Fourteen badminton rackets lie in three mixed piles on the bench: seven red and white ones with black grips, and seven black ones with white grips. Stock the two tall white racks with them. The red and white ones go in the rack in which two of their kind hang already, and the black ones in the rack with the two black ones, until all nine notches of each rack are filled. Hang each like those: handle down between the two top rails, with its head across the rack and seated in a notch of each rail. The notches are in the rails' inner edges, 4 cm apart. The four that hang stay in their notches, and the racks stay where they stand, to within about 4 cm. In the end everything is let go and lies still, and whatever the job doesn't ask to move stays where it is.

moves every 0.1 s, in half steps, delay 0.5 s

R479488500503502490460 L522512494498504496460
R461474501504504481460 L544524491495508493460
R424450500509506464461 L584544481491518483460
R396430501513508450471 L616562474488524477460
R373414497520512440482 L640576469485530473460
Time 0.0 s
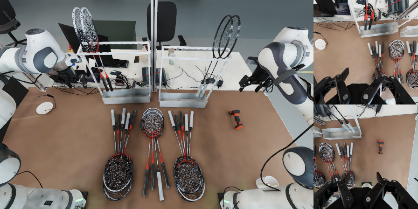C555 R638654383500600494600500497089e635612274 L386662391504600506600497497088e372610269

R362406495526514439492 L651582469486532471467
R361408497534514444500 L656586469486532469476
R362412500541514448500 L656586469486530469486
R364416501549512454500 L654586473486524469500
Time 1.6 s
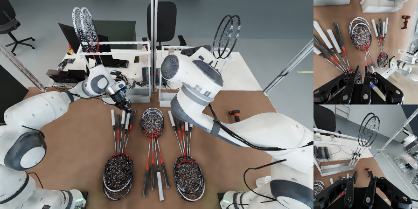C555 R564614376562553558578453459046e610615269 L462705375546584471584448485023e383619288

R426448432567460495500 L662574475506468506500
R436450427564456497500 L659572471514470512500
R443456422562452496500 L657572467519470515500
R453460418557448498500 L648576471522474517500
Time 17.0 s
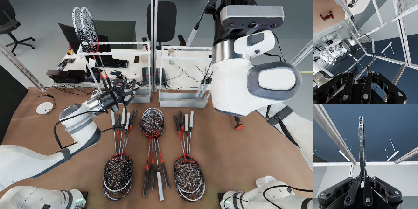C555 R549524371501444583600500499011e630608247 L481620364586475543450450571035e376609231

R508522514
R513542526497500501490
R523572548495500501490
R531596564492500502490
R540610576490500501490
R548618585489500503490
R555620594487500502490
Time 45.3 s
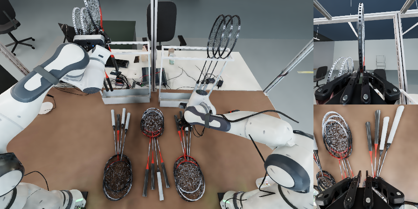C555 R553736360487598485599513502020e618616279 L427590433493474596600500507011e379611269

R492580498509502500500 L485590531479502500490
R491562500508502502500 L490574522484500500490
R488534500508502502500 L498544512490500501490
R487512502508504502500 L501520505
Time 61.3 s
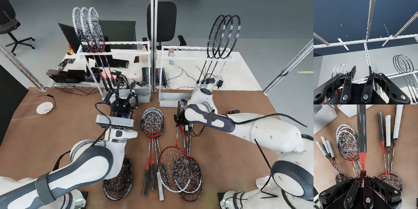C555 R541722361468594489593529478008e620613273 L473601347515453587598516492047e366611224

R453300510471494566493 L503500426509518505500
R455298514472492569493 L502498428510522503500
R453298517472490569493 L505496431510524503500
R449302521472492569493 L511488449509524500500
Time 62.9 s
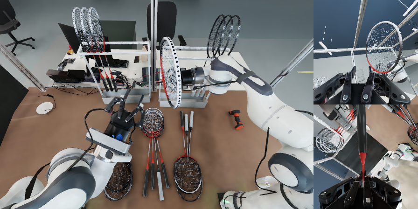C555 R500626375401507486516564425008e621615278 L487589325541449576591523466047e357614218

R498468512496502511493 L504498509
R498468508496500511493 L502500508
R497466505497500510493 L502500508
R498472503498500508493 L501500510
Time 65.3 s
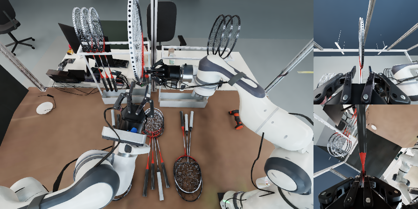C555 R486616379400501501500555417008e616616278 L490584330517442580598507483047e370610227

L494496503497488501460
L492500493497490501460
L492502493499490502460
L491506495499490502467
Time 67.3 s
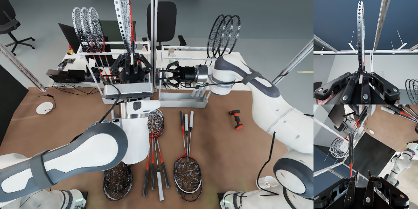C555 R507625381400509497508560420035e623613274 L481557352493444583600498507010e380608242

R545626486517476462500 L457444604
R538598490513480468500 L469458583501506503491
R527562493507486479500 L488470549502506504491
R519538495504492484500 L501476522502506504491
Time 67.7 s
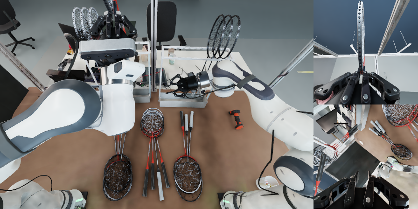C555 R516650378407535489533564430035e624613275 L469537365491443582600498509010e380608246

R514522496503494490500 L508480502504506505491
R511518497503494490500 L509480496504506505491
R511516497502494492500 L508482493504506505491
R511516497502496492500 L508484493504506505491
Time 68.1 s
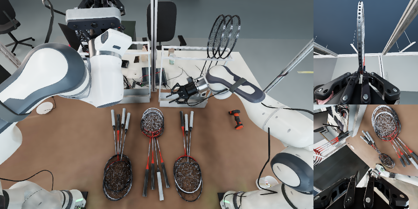C555 R521667376416552484550562439035e624614277 L460531381490445583599498511010e382609254

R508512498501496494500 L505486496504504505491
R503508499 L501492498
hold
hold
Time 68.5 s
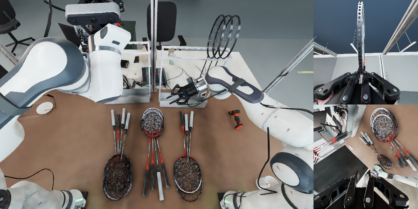C555 R522669376417554483552561441035e624614277 L460530383490445583599498510010e383609256

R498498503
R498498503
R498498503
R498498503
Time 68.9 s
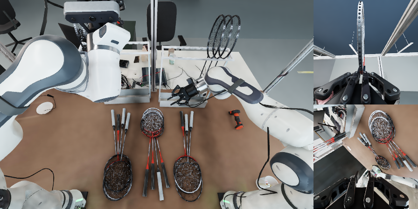C555 R523671375419556482555560442035e623614277 L461528382493444582600500508010e382609256

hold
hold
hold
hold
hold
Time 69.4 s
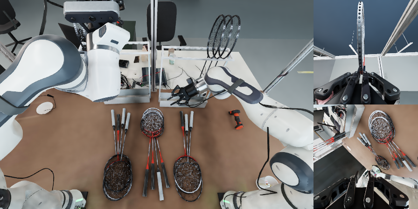C555 R523671375420557482555560442035e623614277 L461528382493443582600500509010e382609256

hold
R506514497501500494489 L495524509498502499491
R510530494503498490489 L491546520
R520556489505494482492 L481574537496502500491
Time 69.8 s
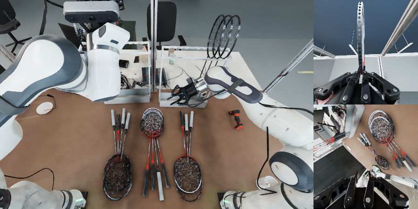C555 R523671375419556482555560443035e623614278 L461528382493443582600500508010e382609256

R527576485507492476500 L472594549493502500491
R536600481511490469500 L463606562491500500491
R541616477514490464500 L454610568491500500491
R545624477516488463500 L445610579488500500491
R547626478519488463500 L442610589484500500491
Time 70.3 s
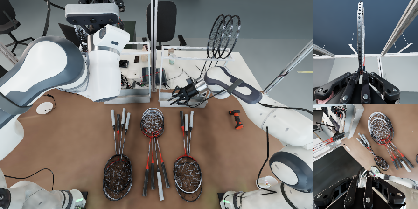C555 R524673375422559481558559444024e623615278 L461531384494444582600499507010e382609257

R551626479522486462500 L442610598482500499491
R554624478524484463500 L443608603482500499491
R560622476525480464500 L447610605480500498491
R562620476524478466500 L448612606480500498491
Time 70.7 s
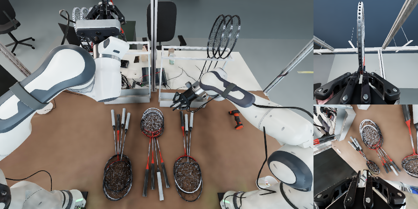C555 R530688372434572478571550450024e622615279 L457546395494447585600499506010e381609258

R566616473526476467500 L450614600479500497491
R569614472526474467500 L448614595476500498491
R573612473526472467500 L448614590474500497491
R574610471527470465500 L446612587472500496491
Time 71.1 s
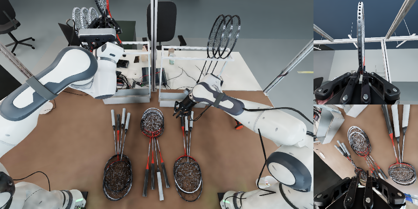C555 R538706369453586480584537460024e621615279 L448563410494455589600499506010e381609261

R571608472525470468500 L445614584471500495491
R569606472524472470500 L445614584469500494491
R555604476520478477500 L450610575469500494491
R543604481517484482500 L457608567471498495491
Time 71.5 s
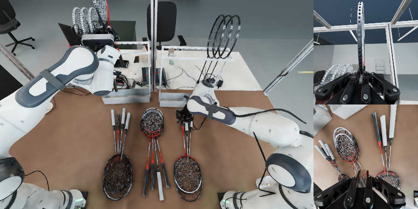C555 R548724366473595484594522474024e620615278 L440582426494466594600500507010e381611268

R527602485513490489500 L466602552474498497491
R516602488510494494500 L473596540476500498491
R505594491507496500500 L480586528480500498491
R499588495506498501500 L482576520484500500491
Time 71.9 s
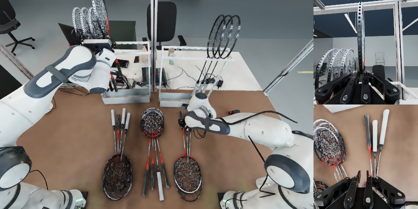C555 R559741362493599491599506491024e618616279 L432601438494480598600500506010e380613274

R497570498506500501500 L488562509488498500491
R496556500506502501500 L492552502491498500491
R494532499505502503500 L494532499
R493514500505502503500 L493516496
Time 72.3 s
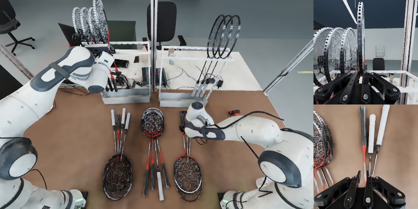C555 R564756360501600495600499498024e616618283 L426618446493493600600499507010e380615279

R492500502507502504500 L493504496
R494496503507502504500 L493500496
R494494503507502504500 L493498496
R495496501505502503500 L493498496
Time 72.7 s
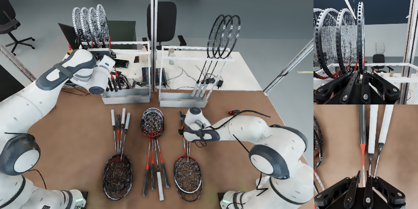C555 R565768359502600495600498499024e613622289 L425628448494499600600500506010e380616282

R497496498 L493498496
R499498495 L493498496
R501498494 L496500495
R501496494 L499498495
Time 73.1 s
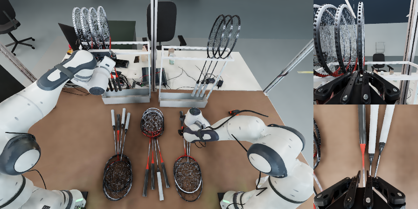C555 R564769359501600495600498498024e612623290 L425629448494499600600500506010e380616282

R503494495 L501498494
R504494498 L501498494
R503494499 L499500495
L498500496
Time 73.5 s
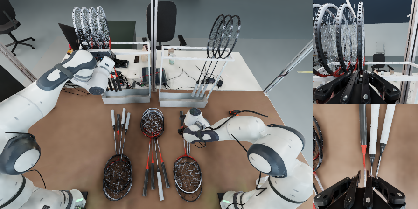C555 R564769360500600497600500498024e612623289 L424629448493499600600499507010e380616282

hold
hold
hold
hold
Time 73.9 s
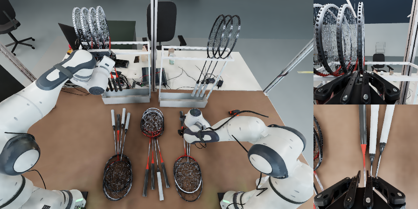C555 R564769359500600497600500498024e612623289 L425629448493500600600498507010e380616282

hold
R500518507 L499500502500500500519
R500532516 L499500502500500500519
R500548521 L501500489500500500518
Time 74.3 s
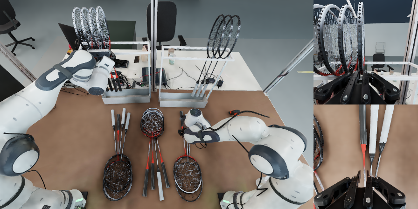C555 R564768359500600498600500498024e612622289 L424629447493500600600498507010e380615281

R495560525 L502500476500500500509
R492562526 L504504456
R489560524 L505504438
R490544522 L506504416
R489528519 L506504400
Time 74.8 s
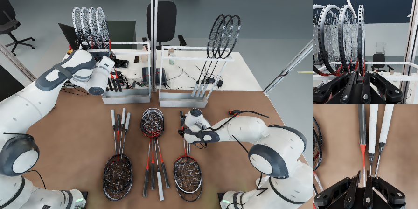C555 R565769359500600497600499497024e612623289 L424629447493500600600498507024e380615281

R490518517 L513498388506498497500
R491512516 L519494382509496496500
R491510516502498501476 L532488383514496496518
R491510516502498501476 L542484386518496497518
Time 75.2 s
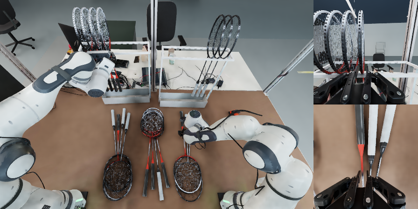C555 R565776360501600497600499497024e611626293 L425628442493500600600500507029e379613276

R493510512502498501480 L551476395524494495515
R495510509500498500490 L557470404526494494506
R498484503500500500493 L564466412529494494500
R499458502500500500493 L569464420531494495500
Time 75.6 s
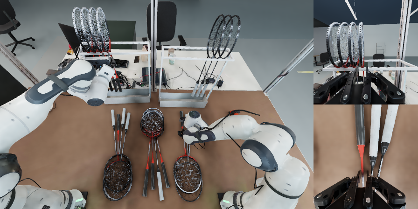C555 R565778361501600497600499497022e610627295 L428627428492497600600500508030e378610265

R498408499497500501493 L570464422528496495500
R498360496495502504493 L569464424528498495500
R490316490489506512493 L567466423524502498500
R479292484483508522493 L564468419523504500500
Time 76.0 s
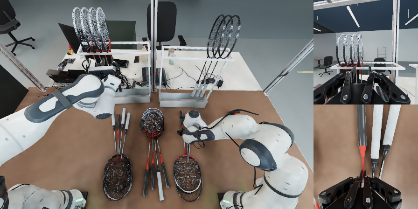C555 R564778362500600498600500497008e610628295 L436623413487486598599499513046e378608254

R466286478475512536493 L565472415520506502500
R455292479470514548493 L562474411516508504500
R445300480467516555493 L560478407511512509500
R436308482465516558493 L556480403509512512500
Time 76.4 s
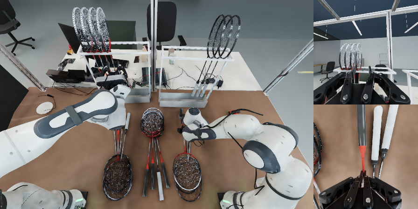C555 R563769365500600499600500496008e612625292 L447617400483473595599498517046e380608251

R428310484463516562493 L550482400505514515500
R423310486463516564493 L547482398505516515500
R422308488465516565493 L543482396504518514500
R421304489465516565493 L542482395503520511500
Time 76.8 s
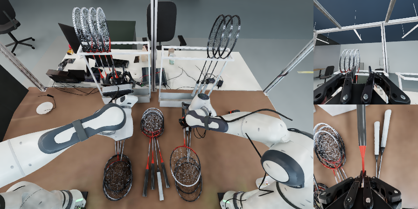C555 R558740366483598490598516487008e619617281 L456614387485465592599499516046e380608247

R420302491466516564493 L542480395503524511500
R420300496466518564493 L539478396503526511500
R418300499464520560493 L535474394504528509500
R417298503460520558493 L535470394505530507500
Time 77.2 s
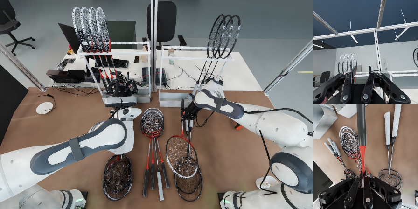C555 R549714367454586478587539470008e623614277 L464612372493460592599506510046e377608239

R415300507459522555493 L534466393508534507500
R414302513459522552493 L535464391509536508500
R410306520458522550493 L534464393509538505500
R406308523459520548493 L531464393508538502500
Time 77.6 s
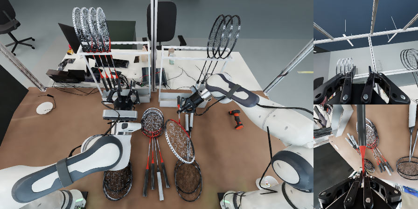C555 R538688369429565473569557454008e625614277 L470609356504458590599513501046e372610229

R404310528458520545493 L536456401508538502500
R401314536456522544493 L540450410508540502500
R395318539460524542493 L550442445506536501500
R389322538463524541493 L556436479502532501500
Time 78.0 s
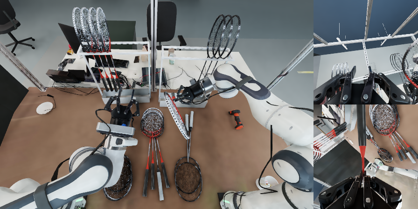C555 R526662372412540475546561436008e626614278 L475605340518454587598518489046e365613219

R375350516480526530493 L555442513498524499500
R367376495496526523493 L555446536496520500500
R381414478508522514493 L553458544494516499500
R404442470514518508493 L551468548492514498500
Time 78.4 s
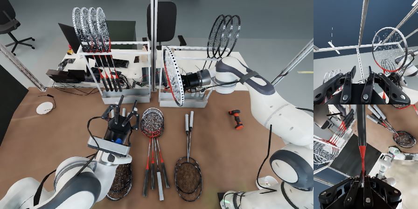C555 R513637377403516481525555420008e624615279 L480599325532449580594523476046e358617212

R446460478509510508493 L544478539492512498500
R478470490507506508493 L539484529492512498500
R497474498502502508493 L531488522494510499500
R503474499502502508493 L525488517494510499500
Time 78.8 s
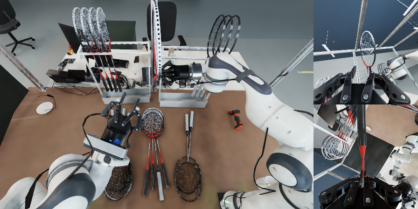C555 R495619380400504494507551414008e620615279 L483591323539447575592525470046e357616213

R501474498502502508493 L523488516494510499500
R502474497502500508493 L522488515494510499500
R500476496500500507493 L519488515497508498500
R501484494 L514494512497506498500
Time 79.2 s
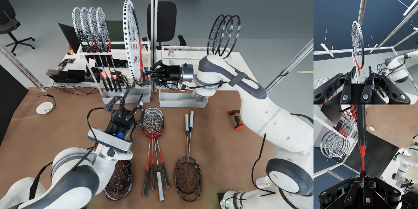C555 R486616377400505500503555416008e617615277 L486589326540447575592525469046e359614217

R500490493 L510500506
R501496494 L507502500
R501498494 L503500495
R502500497 L500500493
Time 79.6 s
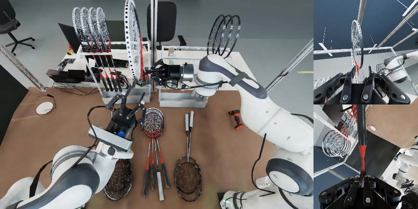C555 R486615378400503501501555417008e617615277 L488588327541448575591524467046e360614218

R502500497 L498500492
R502502497 L497500494
R502502497 L495500497
R502502497 L494500499
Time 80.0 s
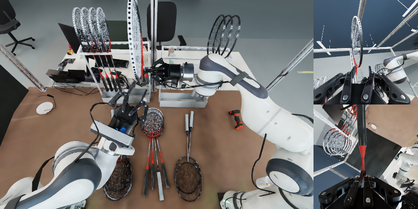C555 R486613378400501501500555417008e617615277 L489588329542449575591523464046e361613220

R502504497 L494500499
R502504497 L494500499
R502504497 L494500499
R502504497 L494500499
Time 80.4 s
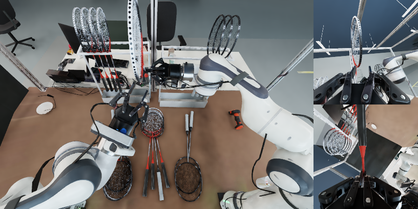C555 R486613378400501501500556417008e617615277 L490588328543449575590523464046e361613220

L495500497
L497502498
L497504498
L498504499
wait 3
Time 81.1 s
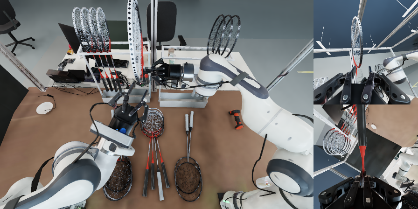C555 R486613377400501501500555417008e617615277 L490587328543449575590523464046e361613220

hold
L500498504500492496500
L500496509501484489500
L502496517501472482500
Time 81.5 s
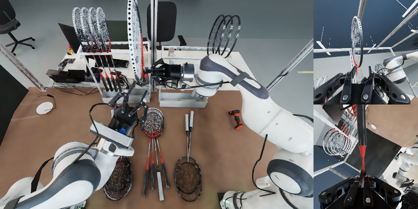C555 R486613377400501501500555417008e617615277 L489588328543449575590523464046e361613220

L509500524500462477500
L514502531499456474500
L520502541497454473500
L522492559494458474500
L522482575492460474500
L517476583490470481500
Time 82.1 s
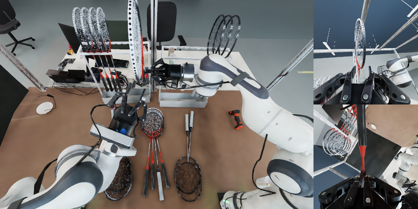C555 R486613377400501500500555417008e617615277 L487586328534445577594518471046e362612221

L516472585491478488500
L512482567491486492500
L510486543493490496500
L509492524495494497460
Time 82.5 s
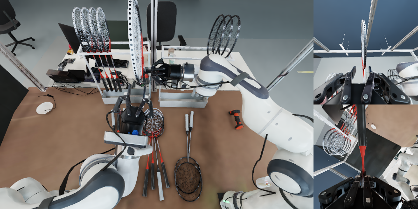C555 R486613377400501500500555417008e617615277 L488585329510440579599505491046e371610227

L508496514497494498460
L506498513497496498460
L506500513496494500467
L505500515496496500477
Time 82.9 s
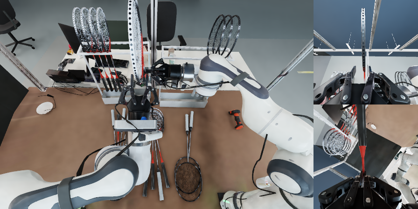C555 R486613377400501500500555417008e617615277 L489582339500441581600499500046e379609236

L502502513497496498486
R502500501500500500527 L498502512497498498490
R503500499500500500527 L497504510497498498491
R524498498500500500526 L488480516498498499491
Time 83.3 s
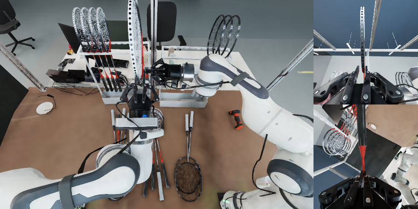C555 R486613377400501500500555417008e617615277 L489581339499441581600498500019e380608238

R549500498500500500516 L487450518
R588526495502498492506 L480404528503498502491
R620552492503494486500 L477370540
R584602481508486470500 L473342551501500505491
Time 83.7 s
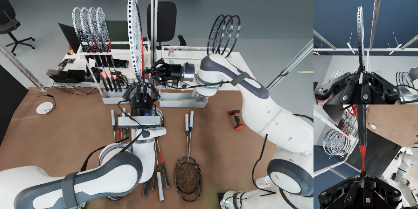C555 R486613377400501501500555417014e618615277 L490582341497443582600498502010e381608239

R535646471510480458500 L467326557503500506491
R481674464511476449500 L465330565503500506491
R447682463510474446500 L467340573503500506491
R436682466512474447500 L466362591501502505491
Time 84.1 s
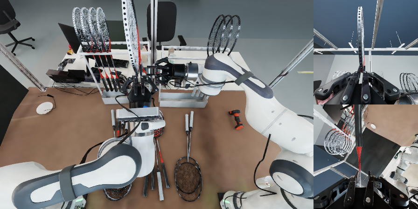C555 R493613377400501499501555416035e619614275 L487576345494443582600497505010e381608240

R434676471511474449500 L466380605500504507491
R441660478513476452500 L465402614499504506491
R447644484516480456500 L464418615500506504491
R457612494513486466500 L476442595501506505491
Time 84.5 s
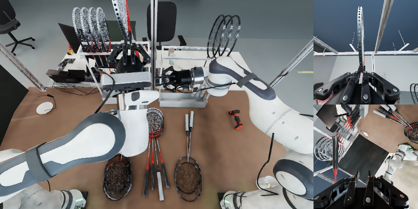C555 R500631374402519490520557420035e621613274 L479552355491443582600497509010e381608243

R465584501513490473500 L488458574501506505491
R474550513510498483500 L506472538503508506491
R482526520509502489500 L518478508503508506491
R486512524507504492500 L525480489505508507491
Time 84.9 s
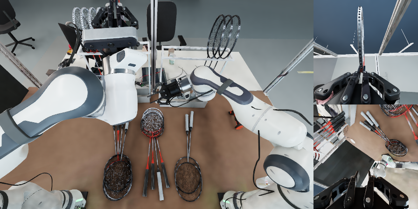C555 R492658365413543477545553428035e617617280 L470535371490444582599497511010e383609252

R489506524507504492500 L524482482505508507491
R489506524507506492500 L524484479505508507491
R488508521504506493500 L524486479505506507491
R487508518503504495500 L519488483505504507491
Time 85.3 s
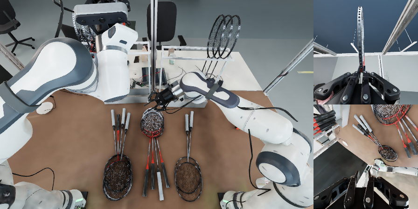C555 R489670362420553472556550434035e613619284 L464531385489446583599497511010e385610260

R490506510 L512492486504502505491
R493504508 L504496493
R496502502
hold
